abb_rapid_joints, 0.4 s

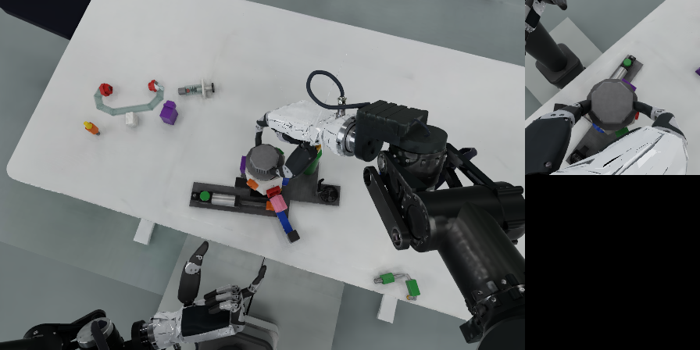R joints 100 -5 -41 50 -35 15 33, 415 52 203, -45 37 -81, 64 77 0, 43, tips 0 97 197, -1 169 206, -11 117 143, -31 122 144, -48 129 144. L joints 11 22 -26 -105 -64 -20 16, 246 41 166, 98 -6 19, 1 -95 -32, 92, tips 25 75 196, 26 190 207, 31 119 145, 50 121 142, 66 128 140. Camera 241 -21 760, 25 12 -96, 36 -93 -2
T_ROB_R: MoveAbsJ [100.3,-4.6,-41.2,50.4,-35.3,14.9,32.7], vmax, fine, tool0;
T_ROB_R: g_MoveTo 43.4;
T_ROB_R: Set_thumb [-0.4,96.6,196.8];
T_ROB_R: Set_index [-1.1,169.2,206.0];
T_ROB_R: Set_middle [-11.0,117.1,143.2];
T_ROB_R: Set_ring [-30.5,121.8,144.2];
T_ROB_R: Set_little [-48.0,129.4,144.4];
T_ROB_L: MoveAbsJ [10.9,22.4,-26.5,-105.3,-64.4,-20.4,16.1], vmax, fine, tool0;
T_ROB_L: g_MoveTo 91.9;
T_ROB_L: Set_thumb [24.8,75.0,195.8];
T_ROB_L: Set_index [26.0,189.6,206.9];
T_ROB_L: Set_middle [31.2,119.0,145.5];
T_ROB_L: Set_ring [49.5,121.2,142.2];
T_ROB_L: Set_little [66.2,128.2,139.7];

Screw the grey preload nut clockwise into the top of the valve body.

T_ROB_R: MoveAbsJ [101.6,-5.1,-41.1,51.1,-35.2,15.6,32.4], vmax, fine, tool0;
T_ROB_R: g_MoveTo 0.0;
T_ROB_R: Set_thumb [-0.4,96.4,196.8];
T_ROB_L: g_MoveTo 95.0;
T_ROB_L: Set_thumb [24.8,75.7,196.0];
T_ROB_L: Set_index [26.1,188.9,207.1];
T_ROB_L: Set_ring [49.5,121.2,142.0];
